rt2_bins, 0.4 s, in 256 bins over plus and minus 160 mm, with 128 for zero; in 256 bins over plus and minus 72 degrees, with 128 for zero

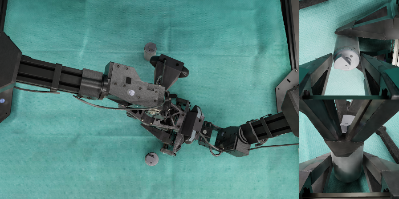R -50 0 18, 29 93 -23, 95 -30 0, 33. L -48 -5 66, 1 -1 -100, -37 -93 1, 34. Camera -167 30 794, 22 -5 -98, 1 -100 5

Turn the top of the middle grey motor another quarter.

0 127 128 127 128 128 128 146 127 127 128 127 129 185 159
